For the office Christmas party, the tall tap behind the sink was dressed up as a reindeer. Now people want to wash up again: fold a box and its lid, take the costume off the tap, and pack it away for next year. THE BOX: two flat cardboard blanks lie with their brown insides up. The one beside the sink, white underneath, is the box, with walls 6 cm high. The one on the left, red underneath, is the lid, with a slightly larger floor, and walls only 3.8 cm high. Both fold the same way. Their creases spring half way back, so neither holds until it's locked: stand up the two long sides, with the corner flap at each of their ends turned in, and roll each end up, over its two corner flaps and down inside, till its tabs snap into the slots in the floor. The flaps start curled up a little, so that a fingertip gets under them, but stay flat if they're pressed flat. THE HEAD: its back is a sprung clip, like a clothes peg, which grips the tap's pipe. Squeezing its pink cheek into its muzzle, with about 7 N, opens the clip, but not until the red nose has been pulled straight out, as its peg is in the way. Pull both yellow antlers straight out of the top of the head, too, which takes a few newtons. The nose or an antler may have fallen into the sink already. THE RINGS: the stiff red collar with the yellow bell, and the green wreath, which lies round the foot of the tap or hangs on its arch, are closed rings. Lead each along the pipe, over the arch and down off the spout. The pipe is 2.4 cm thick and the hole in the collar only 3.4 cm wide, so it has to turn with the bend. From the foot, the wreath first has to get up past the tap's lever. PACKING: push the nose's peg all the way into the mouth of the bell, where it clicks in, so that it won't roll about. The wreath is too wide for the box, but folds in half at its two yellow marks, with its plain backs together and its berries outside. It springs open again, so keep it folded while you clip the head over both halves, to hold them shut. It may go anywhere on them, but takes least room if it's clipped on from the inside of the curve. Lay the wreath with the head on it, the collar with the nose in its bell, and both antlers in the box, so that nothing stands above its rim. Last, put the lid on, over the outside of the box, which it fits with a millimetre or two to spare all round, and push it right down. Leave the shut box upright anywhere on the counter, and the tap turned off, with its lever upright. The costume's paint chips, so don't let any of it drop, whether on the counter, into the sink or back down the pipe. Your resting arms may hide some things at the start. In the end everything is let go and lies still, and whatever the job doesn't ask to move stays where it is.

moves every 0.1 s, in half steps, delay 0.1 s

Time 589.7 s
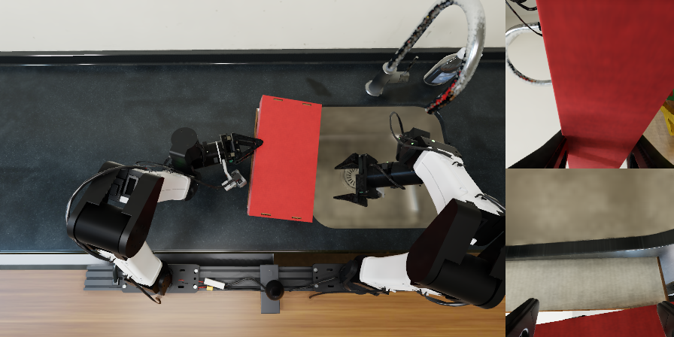C575 R549678293430571507491500400080 L499664315596509525488598513041

L502528502485496501500
L502526502485496501500
L502528502485496501500
L502528502485496501500
L502528502485496501500
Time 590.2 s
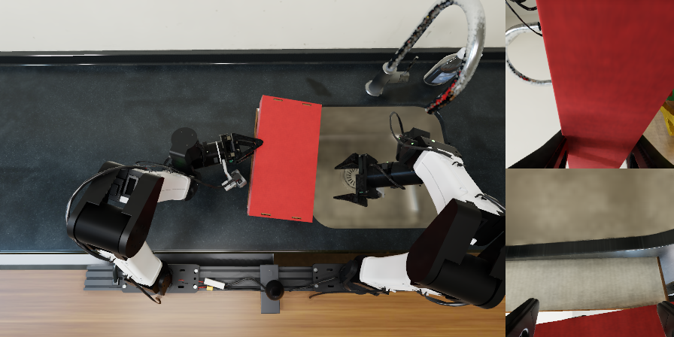C575 R549678293430571507491500400080 L499664315596509525488598513041

L502530502485496503500
L502530502485496503500
L502530502485496503500
L502528502485496501500
L502528502485496501500
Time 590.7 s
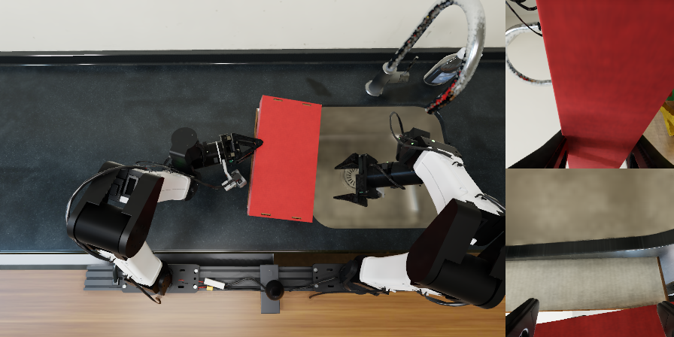C575 R549678293430571507491500400080 L499664315596509525488598513041

L504534503481496502500
L503542505479496504500
L503546507475496503500
L502550509475496503500
L499540516477496501500
L493534523481496502500
L490524529485496501500
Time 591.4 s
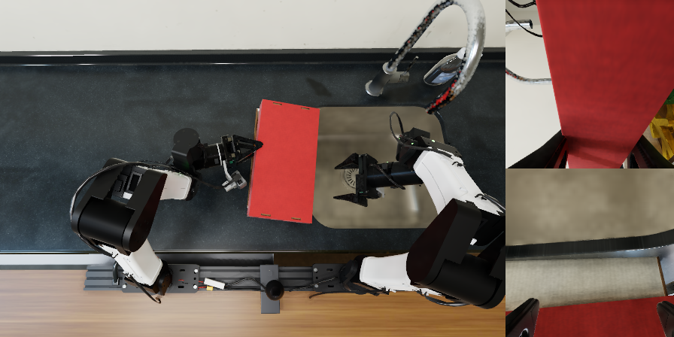C575 R549678293430571507491500400080 L499668315596512525486599507041

L490518529488498500500
L488518526490498500500
L489520524490498500500
L489520524490498500500
L491518525490498500500
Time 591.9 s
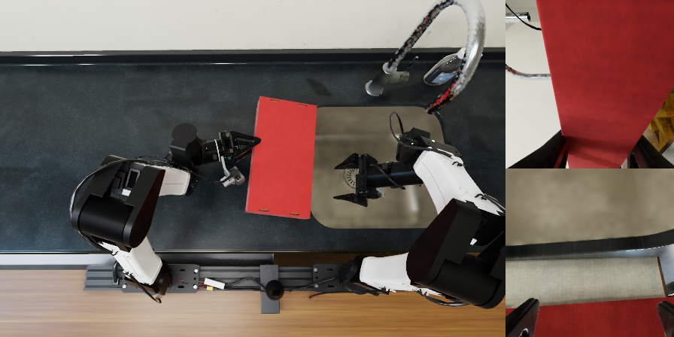C575 R549678293430571507491500400080 L497668319596512525486599505041

L494518521490498500500
L494518517492498500500
L495520515492498500500
L495520515492498500500
L495520513492498500500
L495520513492498500500
L495520513492498500500
L495520513492498500500
L495520513492498500500
L495520513492498500500
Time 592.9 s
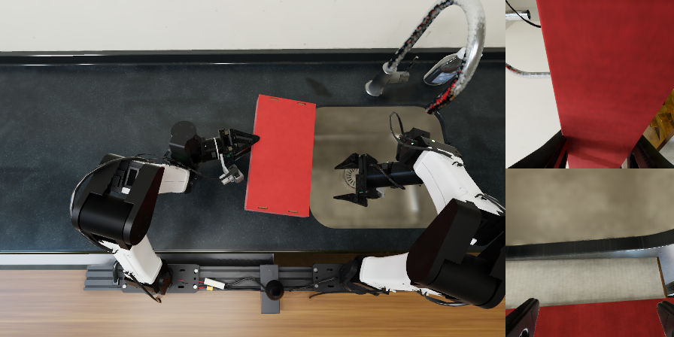C575 R549678293430571507491500400080 L497669320596512525486599505041

L496514511492498500500
L498506508494498501500
L499502506
L499500506
L499500506
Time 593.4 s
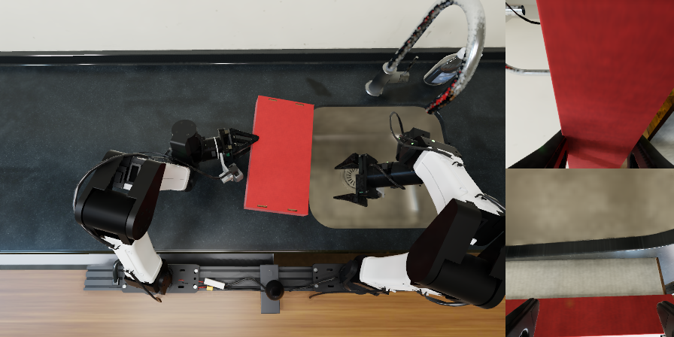C575 R549678293430571507491500400080 L496671320596513525486599501041

L499500504
L499500504
L499500504
L499500504
L499500504
L499500504
L499500504
L499496504
L499494504
L499492504500498500514
L502488502500500500510
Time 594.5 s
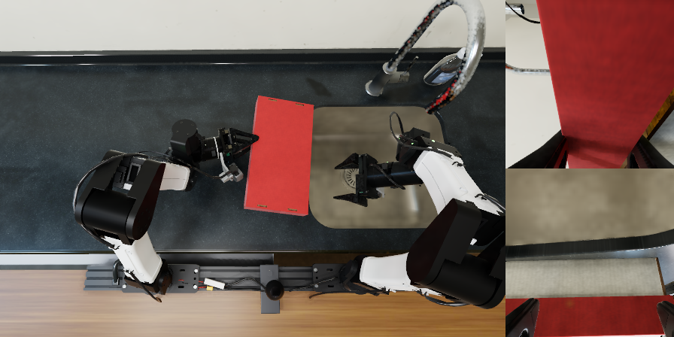C575 R549678293430571507491500400080 L496671321596514525486599500043

L484486497502500500505
L469488490
L462484486
L476484479
L483486472504506499500
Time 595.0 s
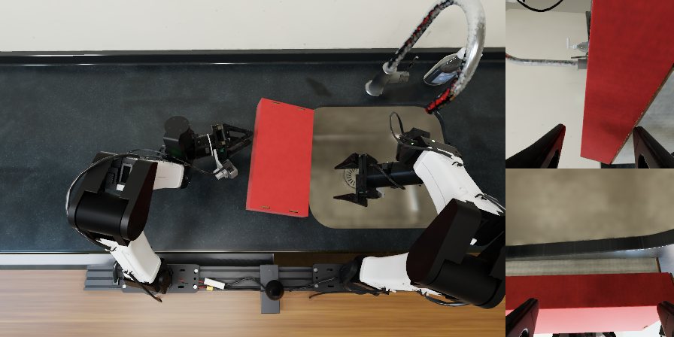C575 R549678293430571507491500400080 L491670323595514527486599499051

L484490470504506499500
L482490470504506501500
L486488471504506501500
L488486471506506499500
L488488471506506499500
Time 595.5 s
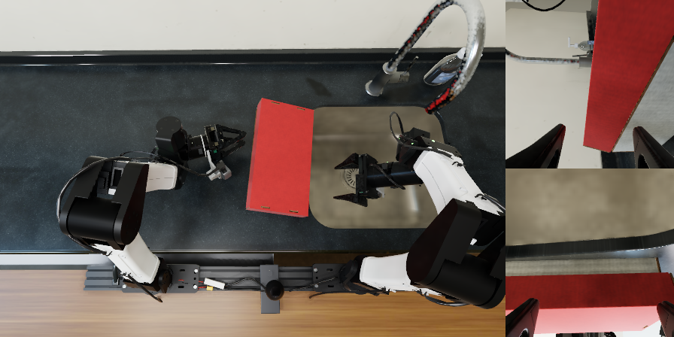C575 R549678293430571507491500400080 L488669322595514527486599498051

L486490471504506501500
L493488474504506501500
L499488475506506499500
L503492476506506499500
L503494476504506499500
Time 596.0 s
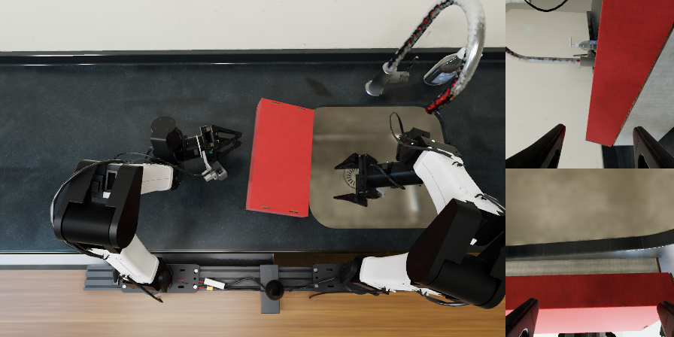C575 R549678293430571507491500400080 L485668321595514527486599498051

L503496476504506501500
L503496476502506500500
L502496478
L502494478504504499500
L502494478504504499500
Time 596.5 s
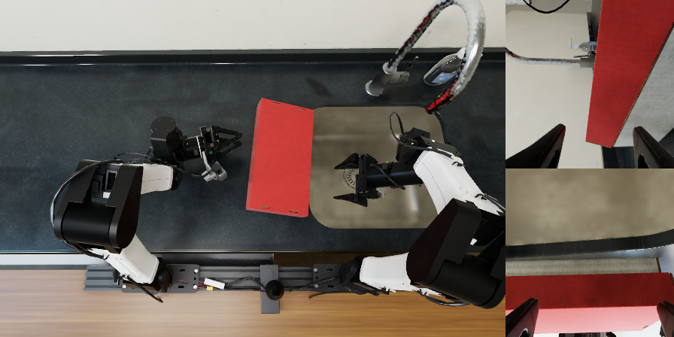C575 R549678293430571507491500400080 L485668321595514527486599499051

L502496478
L502498478
L502498478
L502498478
L502498478
L502498478
L502498478
L501494484
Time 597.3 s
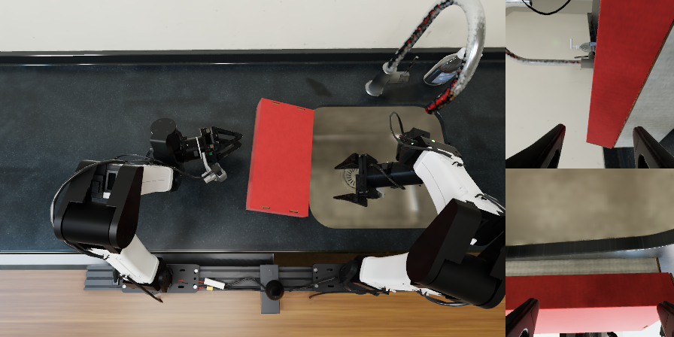C575 R549678293430571507491500400080 L485669320595514527486599499051

L502492490
L503494495
L503496495
L501498496
L503498496
L503496496
L501498496
L503498496
L503498496
L503498496
L501498496
L501498496
R488510518 L503498496
R474520538 L503498496
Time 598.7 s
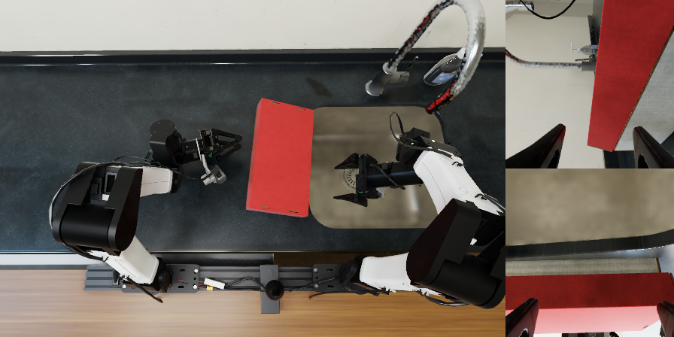C575 R549678294430571508490501400080 L485668319596513526486599500051

R463528550 L503498496
R456526554493504503500 L501498496
R457520559493506503500 L501498496
R458514563495506503500 L502498498
R461504549497506504500
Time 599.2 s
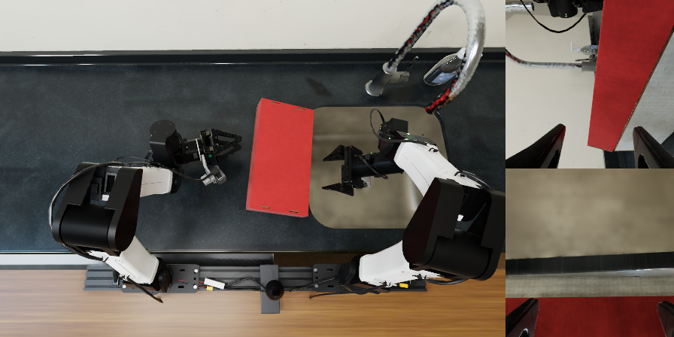C575 R542686303431572506492501400080 L485668319596513526487599500051

R465496534497506504500
R467488524498506502500
R465486519
R470482516
R475476513
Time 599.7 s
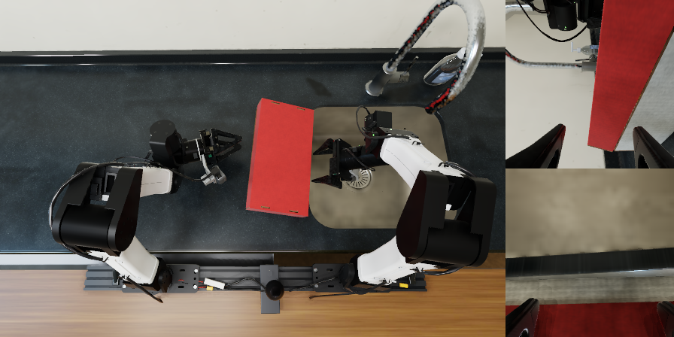C575 R536687306430571506491500400080 L485668319596513526487599500051

R479472512
R479468514
R478462516506502501500
R478458518508502502500
R478458520508500500500
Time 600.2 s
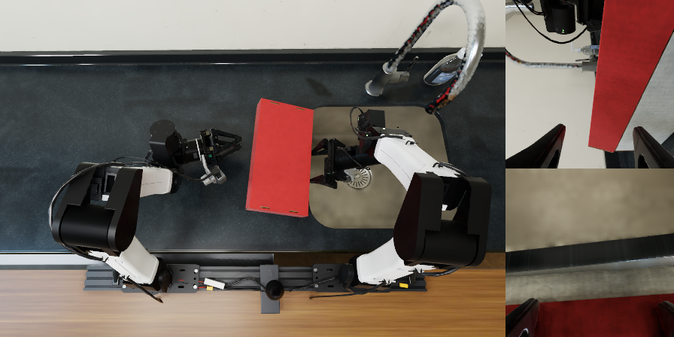C575 R533686306430571504490496401080 L485668319596513526486599500051

R478456520508500500500
R481458521508500500500
R488462520510502502500
R490464520510502502500
R490466518510500502500
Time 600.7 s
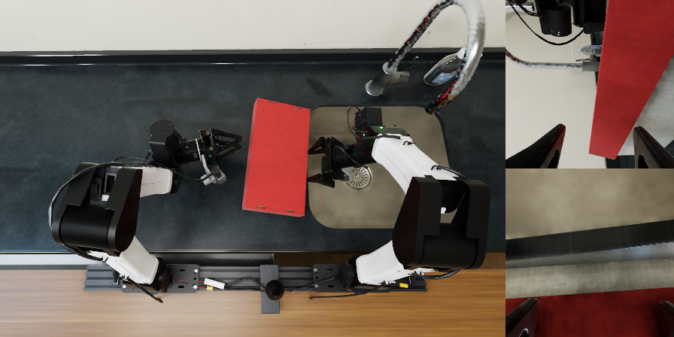C575 R531685306430572504490496401080 L485668319596513526486599500051

R490466516508500502500
R490466516510500502500
R490466518510500502500
R490466518510500502500
R490466518510500502500
R490466518510500502500
R490466518510500502500
R490466518510500502500
R490466516510500502500
R490466516510500502500
R490466516510500502500
R515458515508500500500
R538450512508500500500
R534438515511500488500
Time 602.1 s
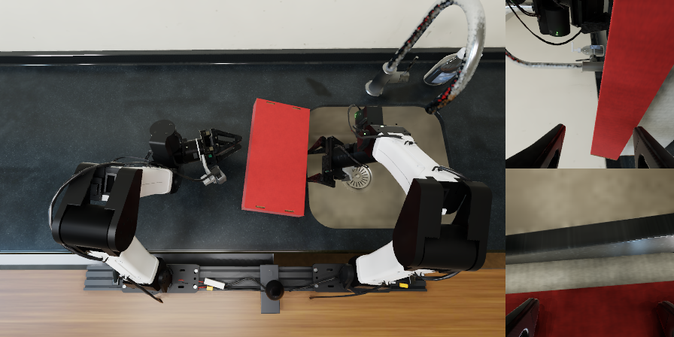C575 R532682306430572503489494401080 L485668319596513526486599500051

R521432519513498478500
R504424519513496468500
R496424518508498461500
R491436513505498458500
R491446513503500456500
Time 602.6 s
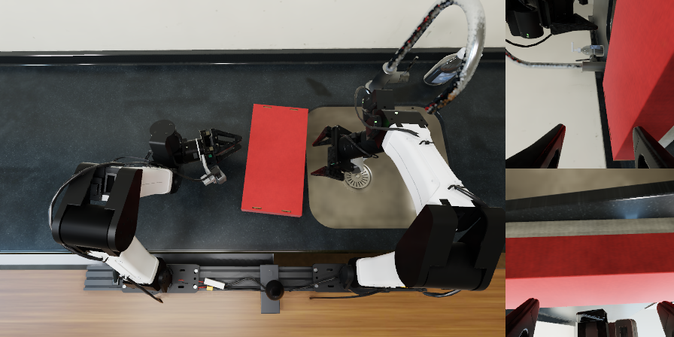C575 R532668307441581503492498400080 L485668319596513526486599500051

R483462513505496456500
R474472515505492454500
R466484516507488455500
R462498517507484455500
R462514517505484454494
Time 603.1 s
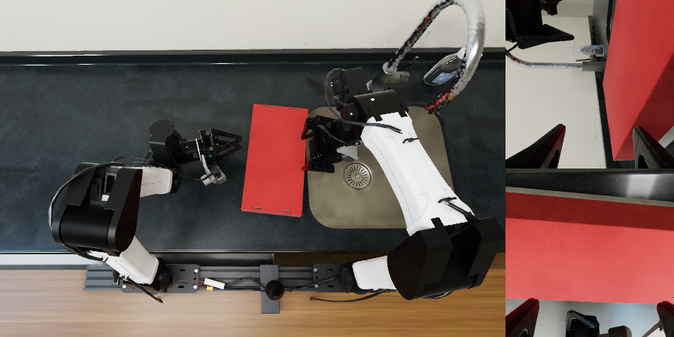C575 R522661308461592501504503400080 L485668319596513526486599500051

R462518517504482452494
R461514519506482452495
R461510523510482453500
R463512523509482455500
R467516524511484457500
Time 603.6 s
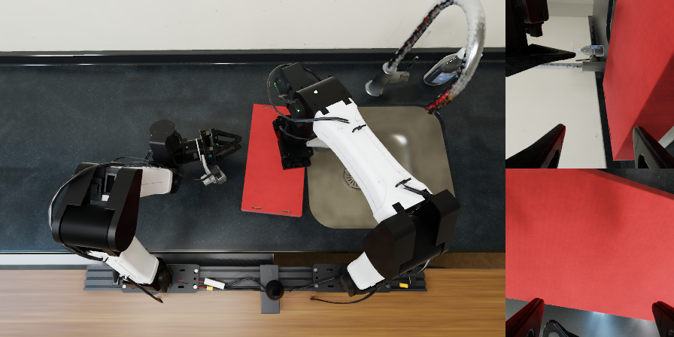C575 R511663308482598497521501402074 L485668319596513526486599500051

R481526523509490467500
R496534520507494475500
R509542518506500481500
R509546514505500487500
R511550508502500488500
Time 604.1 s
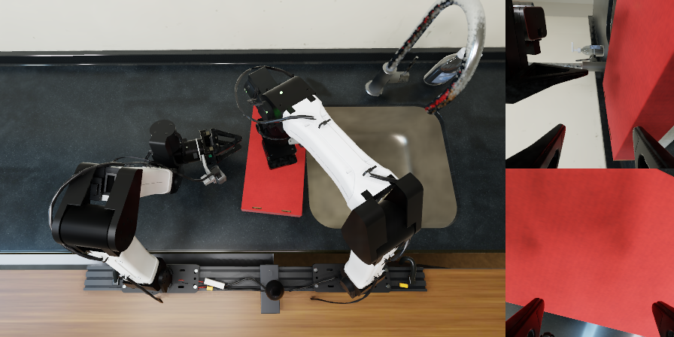C575 R506667311495600499528501404074 L485668319596513526486599500051

R515554497498500487500
R515552497498500487500
R517548497498500487500
R517542497498500487500
R516540499498500487500
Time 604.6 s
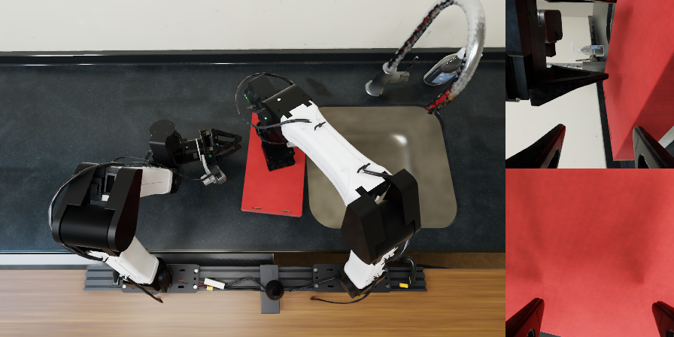C575 R506673311495600500528502404074 L485668319596513526486599500051

R516538499498500487500
R516540499498500487500
R516538499498500487500
R516532499498500487500
R515526499498500487500
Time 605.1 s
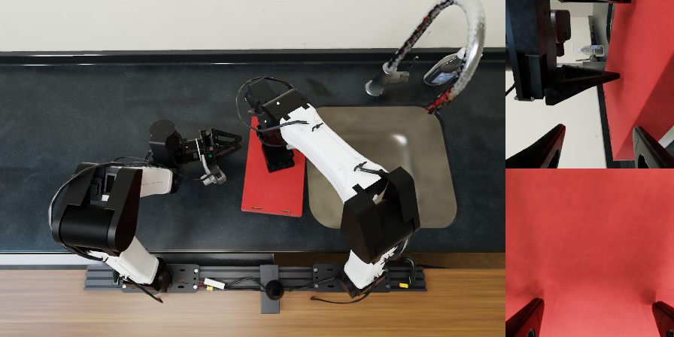C575 R506676311495600500528502404074 L485668319596513526486599500051

R515524499498500489500
R515524499498500489500
R515524499498500489500
R515524499498500489500
R515524499498500489500
R513520498500500490500
R510514500500500492500
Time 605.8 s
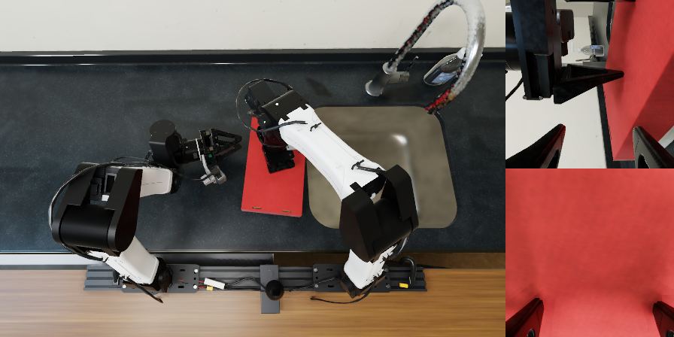C575 R507678311497600500528501404073 L485668319596513526486599500051

R510514500500500492500
R510514500500500492500
R510514500500500492500
R510514500500500492500
R510514500500500492500
R510514500500500492500
R510514500500500492500
R510514500499500494500
R510514500499500494500
R510494500499500494500 L478484516500494500500
R510476500499500494500 L457470532498486500500
R507464504501500494500 L449460541500484498500
R507442507 L433448549503478496500
R506424511508498502500 L422446551499476496500
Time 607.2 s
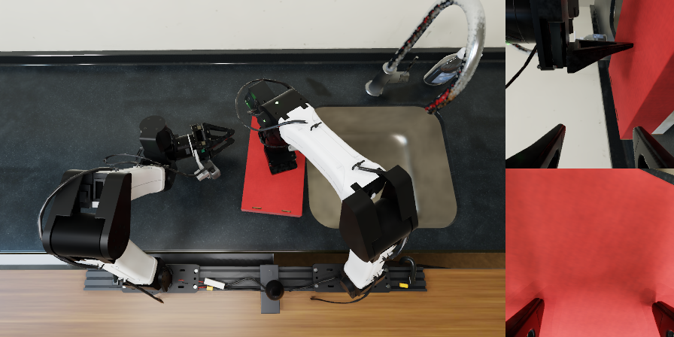C575 R509675309501600497528497404073 L478663323594513533487599499051

R524424503512494502500 L419446547497474495500
R541424498517488506500 L424444542499476496500
R551424490517486506500 L436456532497480495500
R569428482517484506500 L437456528497480495500
R577438475514482503500 L434456525497480495500
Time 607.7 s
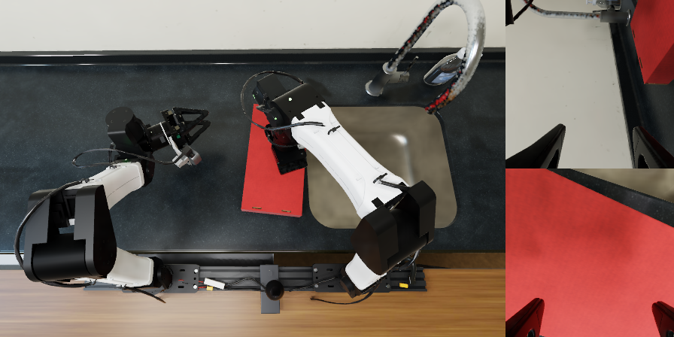C575 R514666307500600501532501405073 L464654330588511547489599497051

R575446473512480502500 L434456525497480495500
R575444475514478503504 L455468519498486498500
R574446470514478503500 L479484512498494498500
R569448471512478500500 L493494507
R549458479510482502500 L493496507
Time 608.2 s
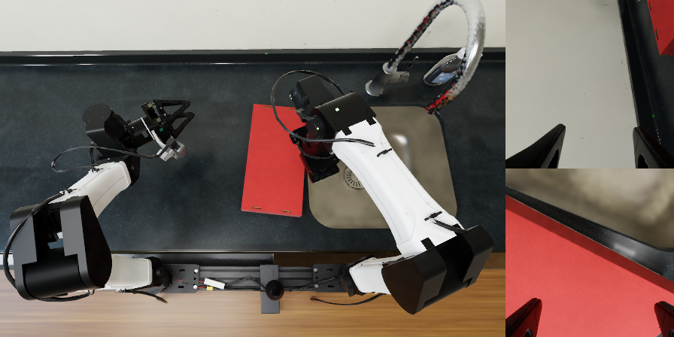C575 R528658302498600506540506409077 L456648333583510554491600496051

R540466482510484502500 L493496507
R539470481508486502500 L493496507
R539468479508488502500 L493498507
R532468482508488502500 L493496507
R526472483508490502500 L494498507
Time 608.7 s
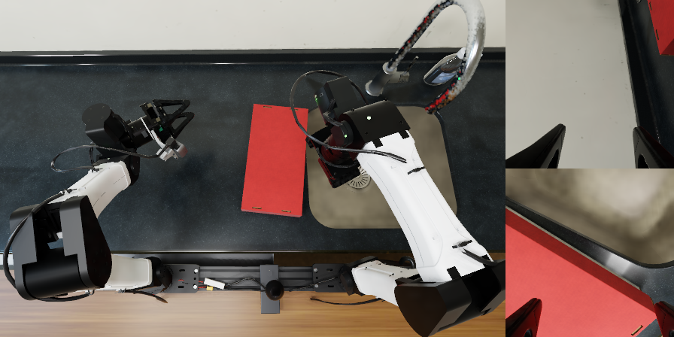C575 R537654299498599510547510412077 L455648333583510554491600495051

R521476486505492503500 L494498507
R521476486505492503500 L495498505
R521476486505492503500 L495500505
R519476486505492503500 L495500505
R515478485505494503500 L495500505
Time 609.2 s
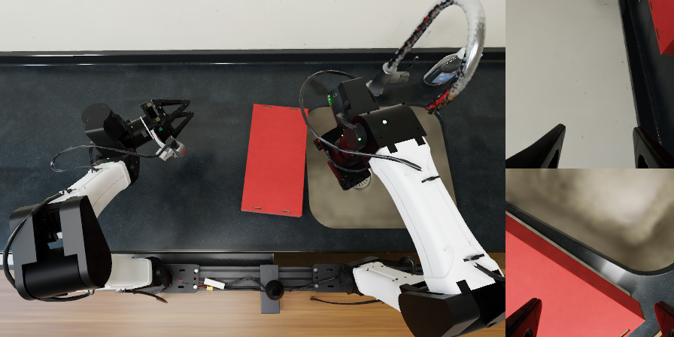C575 R541652298498599511550511414077 L455648333583510554491600496051

R509480487505496505500 L495500505
R506482489505496505500 L495500505
R504484491503498505500 L497500505
R502484488503498505500 L497500504
R502484490503498505500
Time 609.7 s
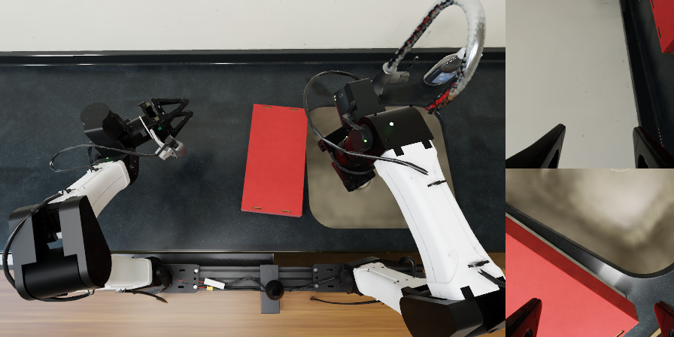C575 R542652298498599511551511415077 L455647334583509555491600496051

R502484490505498505500 L500504502
R502484490505498505500
R502484490503498505500
R502484490503500505500
R502484492503500505500
R502484492505500505500
R502484492505500505500
R502484490
R502482492503500505500 L500504502
R502482492503500505500
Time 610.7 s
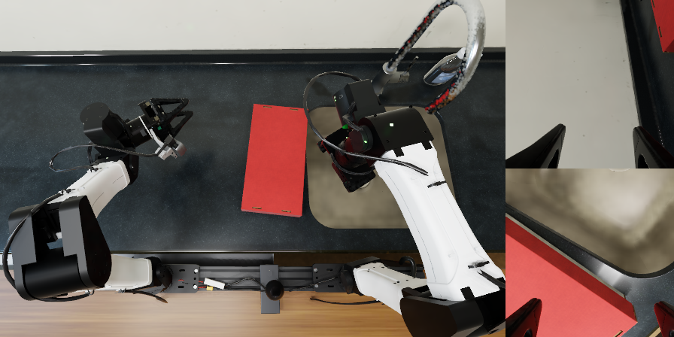C575 R542652297498599512552511415077 L455647334583509555492600496051

R499486494503498505500 L500504502
R498486498503498505500 L500504502
R499486496503498505500 L500504502
R498486498503500505500 L500504502
R500486498505500505500
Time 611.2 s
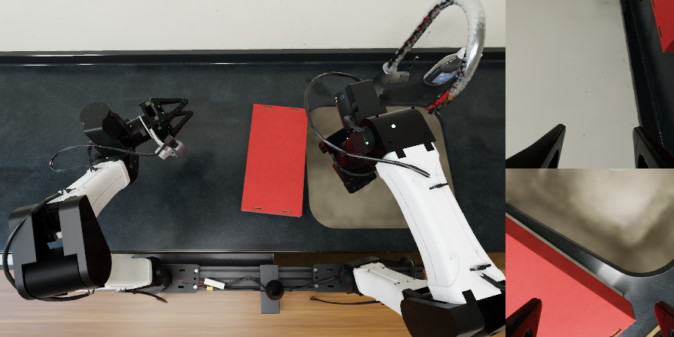C575 R542651297498599511552510415077 L455647334583509555492600496051

R500486498505500505500
R501486496
R499488496
R498488498
R498490498
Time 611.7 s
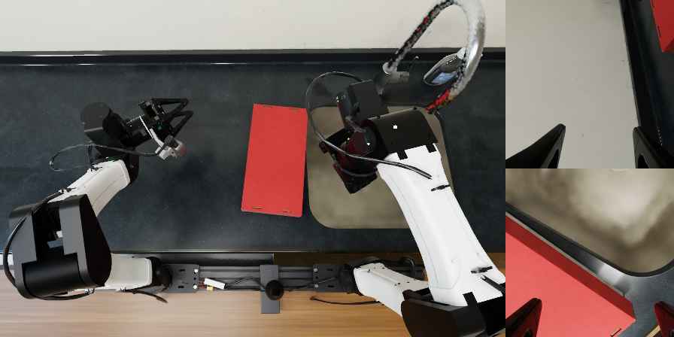C575 R542651297498599512552511415077 L455647334583510555492600495051

R498490498
R498490498
R498490498
R498490498
R500490498
R500494498
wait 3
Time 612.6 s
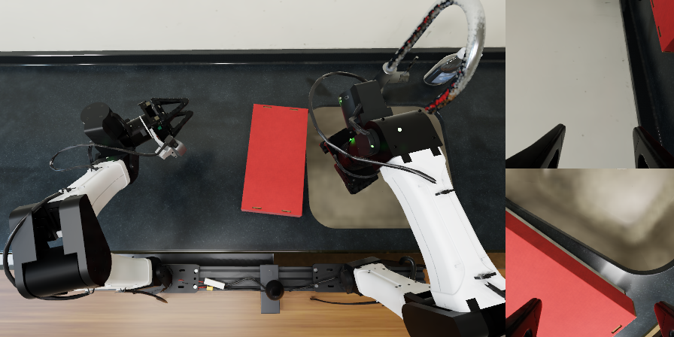C575 R542650296496599513551513415077 L455647334583510555492600495051

hold
hold
hold
hold
hold
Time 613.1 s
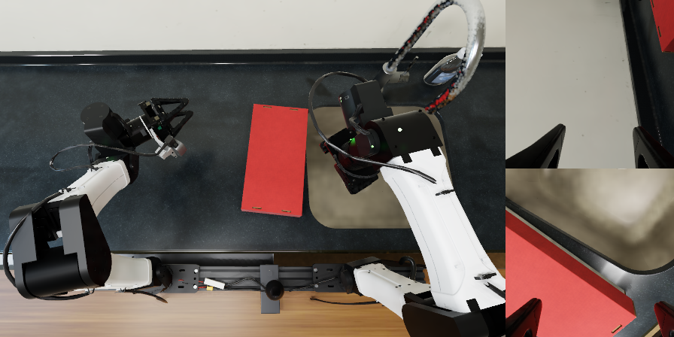C575 R542650296496599513552513415077 L455647334583510555492600495051

done
